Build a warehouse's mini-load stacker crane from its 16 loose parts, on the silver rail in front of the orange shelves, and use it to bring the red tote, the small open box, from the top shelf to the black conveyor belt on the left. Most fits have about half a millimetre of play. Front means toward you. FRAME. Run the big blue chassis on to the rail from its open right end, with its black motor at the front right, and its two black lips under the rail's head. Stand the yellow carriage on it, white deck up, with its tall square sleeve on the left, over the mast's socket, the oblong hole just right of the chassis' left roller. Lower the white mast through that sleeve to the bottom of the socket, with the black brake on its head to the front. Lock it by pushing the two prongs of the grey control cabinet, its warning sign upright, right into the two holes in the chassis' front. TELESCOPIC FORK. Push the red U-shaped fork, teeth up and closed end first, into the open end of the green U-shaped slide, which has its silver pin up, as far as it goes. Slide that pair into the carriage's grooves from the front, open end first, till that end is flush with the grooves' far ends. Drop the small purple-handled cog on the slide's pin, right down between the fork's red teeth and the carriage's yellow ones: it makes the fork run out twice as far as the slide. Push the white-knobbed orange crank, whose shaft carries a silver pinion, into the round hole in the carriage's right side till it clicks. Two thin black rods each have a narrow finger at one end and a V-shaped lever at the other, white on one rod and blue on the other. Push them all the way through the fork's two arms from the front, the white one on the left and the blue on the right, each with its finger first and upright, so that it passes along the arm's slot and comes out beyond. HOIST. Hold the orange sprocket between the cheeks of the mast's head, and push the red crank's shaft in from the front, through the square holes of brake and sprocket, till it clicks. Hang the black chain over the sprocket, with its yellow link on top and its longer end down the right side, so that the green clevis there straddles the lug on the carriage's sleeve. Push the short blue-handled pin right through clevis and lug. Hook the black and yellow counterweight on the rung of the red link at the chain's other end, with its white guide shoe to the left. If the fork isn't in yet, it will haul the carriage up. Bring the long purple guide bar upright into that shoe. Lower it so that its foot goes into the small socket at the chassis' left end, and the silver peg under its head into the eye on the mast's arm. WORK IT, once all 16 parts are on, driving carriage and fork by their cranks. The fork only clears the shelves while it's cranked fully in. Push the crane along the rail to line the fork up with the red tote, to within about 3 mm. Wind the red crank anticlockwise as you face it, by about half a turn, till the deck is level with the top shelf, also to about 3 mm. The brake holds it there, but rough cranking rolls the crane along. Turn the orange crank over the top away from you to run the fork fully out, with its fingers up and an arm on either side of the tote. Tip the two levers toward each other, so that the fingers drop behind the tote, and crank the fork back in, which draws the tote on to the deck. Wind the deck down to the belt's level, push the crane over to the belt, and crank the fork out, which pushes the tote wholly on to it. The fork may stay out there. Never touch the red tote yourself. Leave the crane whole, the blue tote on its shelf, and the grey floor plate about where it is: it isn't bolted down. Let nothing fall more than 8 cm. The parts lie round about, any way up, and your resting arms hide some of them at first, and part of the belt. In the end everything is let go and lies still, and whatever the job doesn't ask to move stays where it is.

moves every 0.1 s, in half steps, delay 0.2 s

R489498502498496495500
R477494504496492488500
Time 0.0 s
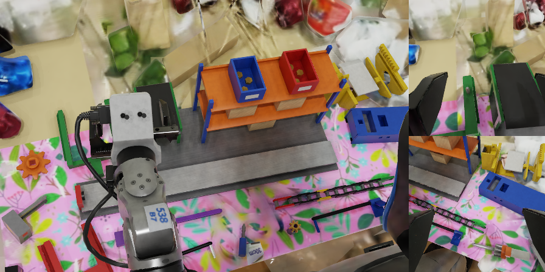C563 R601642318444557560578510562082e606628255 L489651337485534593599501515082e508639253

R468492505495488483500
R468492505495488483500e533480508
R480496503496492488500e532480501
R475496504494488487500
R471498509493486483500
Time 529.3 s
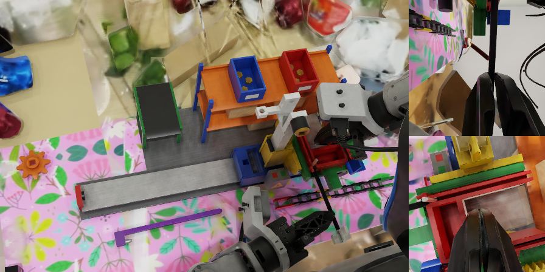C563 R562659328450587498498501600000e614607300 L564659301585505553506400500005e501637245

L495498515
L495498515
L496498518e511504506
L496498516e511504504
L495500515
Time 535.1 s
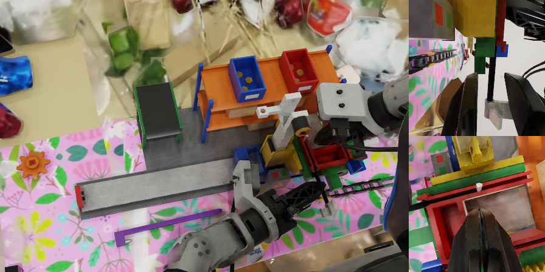C563 R562659328450587498497501600000e614607300 L561659310585505553505400501024e503638251

hold
L491498495
L481498489
L483496488
L490498492
L482486481
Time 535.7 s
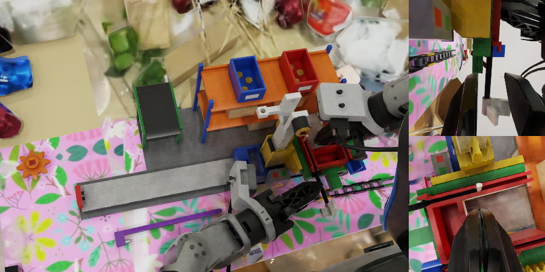C563 R562659328450587498497501600000e614607300 L559659309584505553506400501024e502637249

L472474466
L460456451
L456444446
L450434433503502499475e474468420
L449428424503502499475e476456415
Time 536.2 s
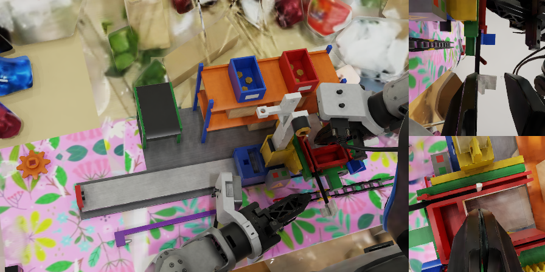C563 R562659328450587498497501600000e614607300 L552653301584506554505400502024e497634240

L468440424504500499489
L491456431
L526492469
L545526506
L558546523
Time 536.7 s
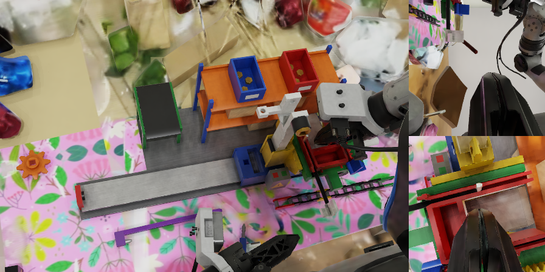C563 R562659328450587498497501600000e614607300 L547643286584504553504400501000e495628227

L556558520494502504500
L553558519494504504500
L546552515494504504500
L535542509495502502500e532518518
L528534504
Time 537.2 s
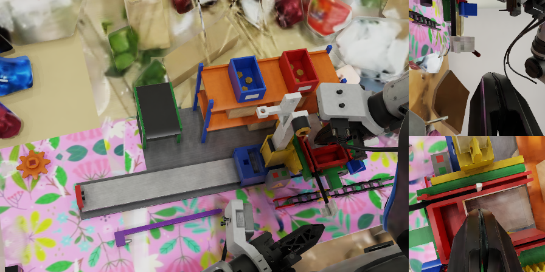C563 R562659328450587498497501600000e614607300 L558651294584503554504400498000e503634232

L524530504
L522526504
L517518500
L513516498
L513514498
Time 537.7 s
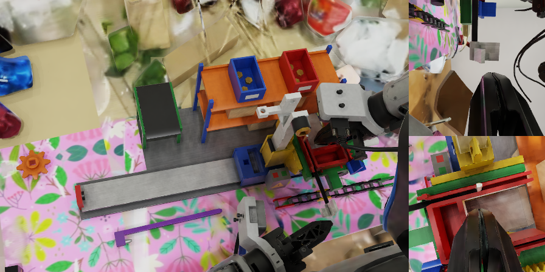C563 R562659328450587498497501600000e614607300 L562656296584504554505400500000e507637235

L517514500
L517516500
L517516500
L514512497
L510508495
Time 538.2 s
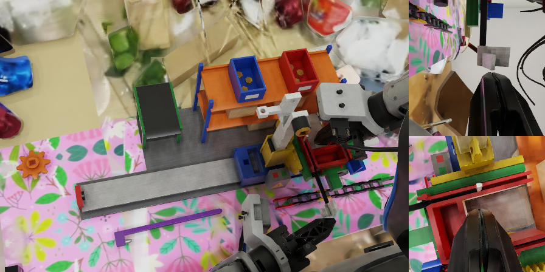C563 R562659328450587498497501600000e614607300 L564658298584504554505400500000e508638237

L507506492
L507506492
L507504492
L507506492
L507504492
L507504492
L507504492
L507504492
L507504492
L506504494
L503504497
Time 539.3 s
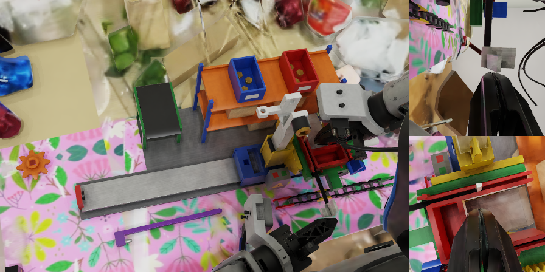C563 R562659328450587498497501600000e614607300 L565658297584505553505400500000e509638238

hold
hold
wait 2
L499502502
L499502504
L498502510
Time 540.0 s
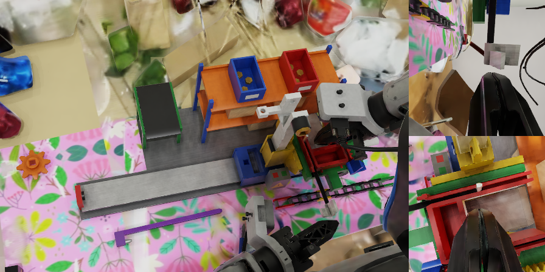C563 R562659328450587498497501600000e614607300 L566659297585505553505400501000e509638238

L497500514
L496500511
L496498511
L495498515
L495498515
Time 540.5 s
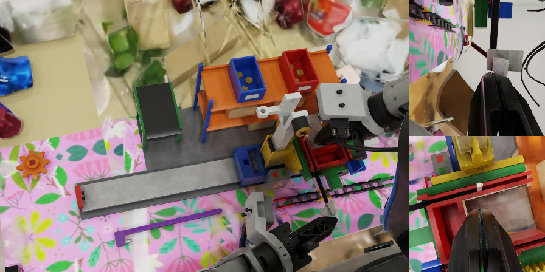C563 R562659328450587498497501600000e614607300 L566659299585505552506400501000e509638240

L493498514
L492498516
L493498514
L495498515
L493498519
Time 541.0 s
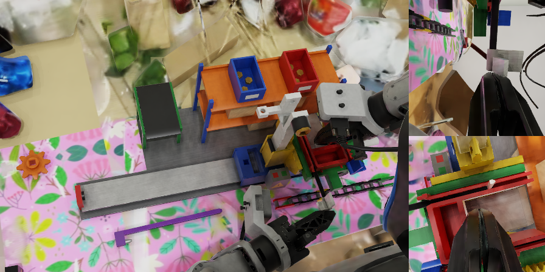C563 R562659328450587498497501600000e614607300 L565659301585505552506400500000e508639242

L492498516
L493498514
L491498518
L492498516
L494498517
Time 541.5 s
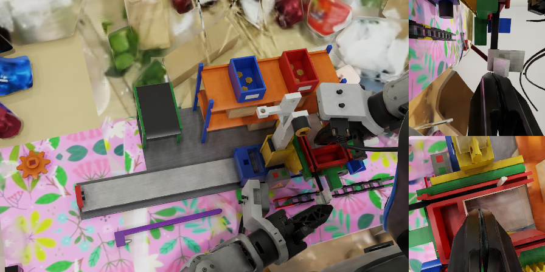C563 R562659328450587498497501600000e614607300 L564659304585505552506400500000e508639244

L494498517
L492498516
L492498516
L491496518
L491496518
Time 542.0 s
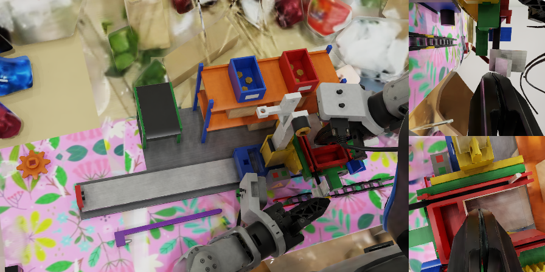C563 R562659328450587498497501600000e614607300 L564660306585505552506400501000e508639246

L492496516
L492494521
L494494517
L493494512
L493496512
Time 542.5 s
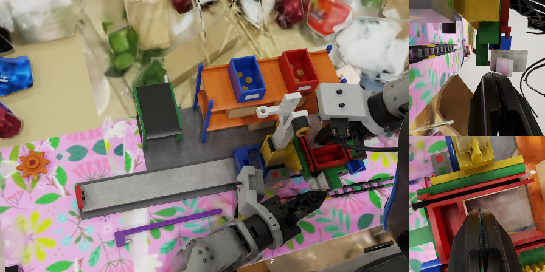C563 R562659328450587498497501600000e614607300 L563659309585506552506400501000e508639249

L493494512
L493494514
L493494512
L493494514
L494494511
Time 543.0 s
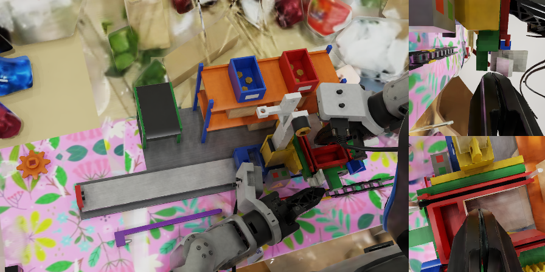C563 R562659328450587498497501600000e614607300 L562660310585506552506400501000e508639250

L495494509
L495494507
L497494508
L497494508
L495494507
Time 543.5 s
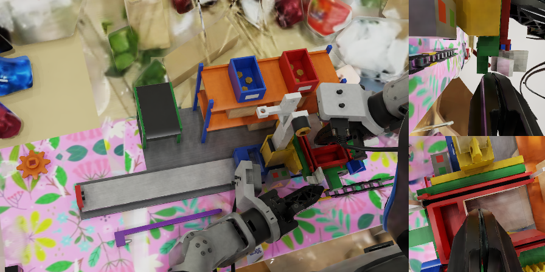C563 R562659328450587498497501600000e614607300 L562660310585506552506400501000e508639251

L495494507
L495494507
L495494507
L495494507
L495494507
L495494507
L495494507
L495494507
L497496503
L499498502
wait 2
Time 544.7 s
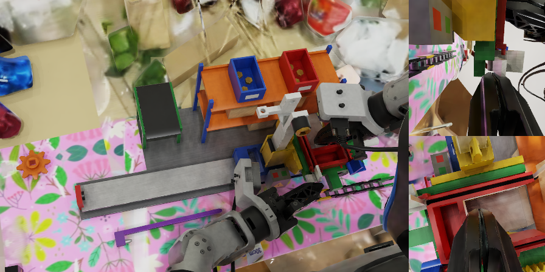C563 R562659328450587498497501600000e614607300 L562659311585505553505400501000e508639251

L499500502
L499500504
L498500506
L498500506
L498500506
L498500506
L498500506
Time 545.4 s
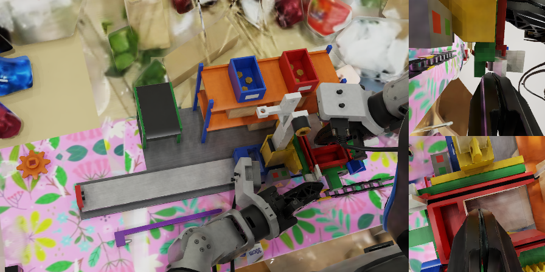C563 R562659328450587498497501600000e614607300 L562659311585505552505400501000e507639251

L496498505
L497498503
L497498503
L496498505
L496498505
L497498503
L496498505
L496498505
L497500503
L497498503
L496498505
L497498503
L497498503
L496498505
L496498505
L497498503
L497498503
L496498505
L497500503
L497500503
L499498504
L497500503
R499500504 L500498494
R497500508 L503498486
R497488508 L492498480
R498478506 L482500481
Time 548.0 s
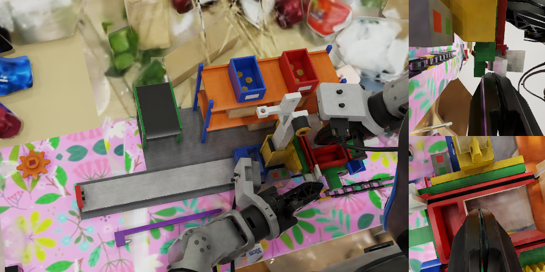C563 R561659328450587497497502600000e614606300 L562659310585505553505400501000e507639251

R501480504 L485498488
R497474503 L484496490
R497470503 L485496488
R497472503 L478494490501500503500
R497476503 L472494494502500507500
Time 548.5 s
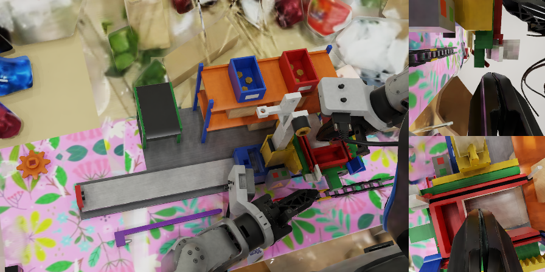C563 R562655329451587497497502600000e614605301 L559659308585505553505400501000e505638247

R497480503 L469492497502500507500
R499480504 L467494497501500509500
R497482503 L469494497501500509500
R497486503 L468494499501500509500
R497490503 L467494498501498509500
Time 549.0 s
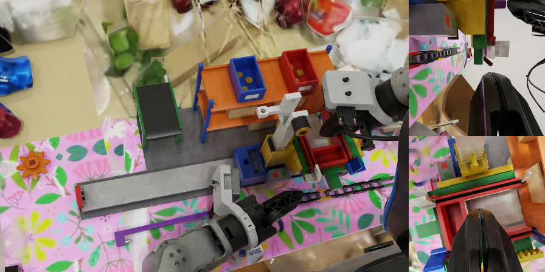C563 R562652329451587497497502600000e615603301 L552657307584509553512401499000e501637246

R499492504 L466496500500498511500
R498494506 L466496500500498511500
R498494506 L464496500500500511500
R498494506 L463496502502498511500
R499494504 L463494502502498511500
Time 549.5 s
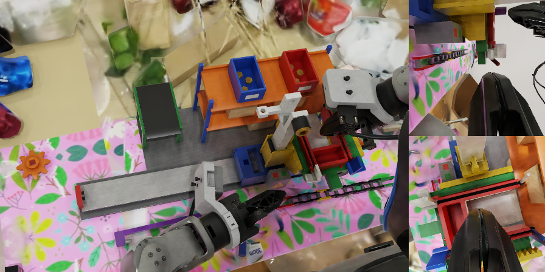C563 R562652328451587497497502600000e615603301 L545657307583516553519402499000e497635245

R498494506 L473494503501498509500
R498494506 L472496501501498509500
R498494506 L470498502500498511500
R499496504 L461498503502498513500
R499496504 L461498503502498513500e493494495
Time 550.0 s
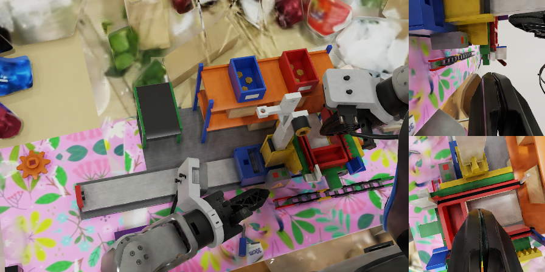C563 R561651328451587497497502600000e615603301 L539656307582522553527404498000e493633244

R499496504 L460496505502496513500e495496496
R499496504 L460498505503496516500
R499496504 L460502500500498517500
R499496504 L460500500501496515540
R501496504 L459500502501496515540
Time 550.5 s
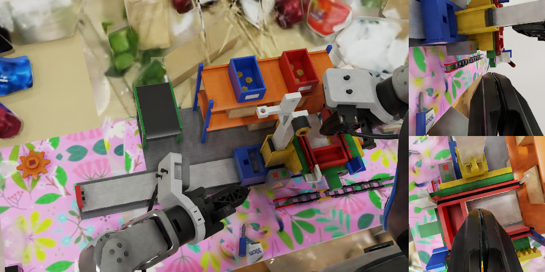C563 R561651329451587497497502600000e615603301 L532656307579529554536407498000e491631243

R501496504 L460496505502496513540
L458498504499496515535
L457496506501496515521
L457496506501494515508e494494500
L464496504502496513500e498498499
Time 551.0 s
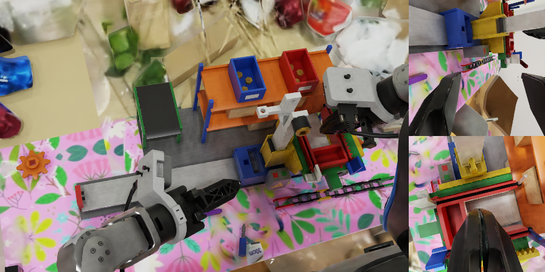C563 R561651329451587497497501600000e615603301 L524656307575537555545411499063e488629243

L462498505502494513500
L458502504500494517500
L454502504500494517500
L454502503500494517500
L454500504500494517500
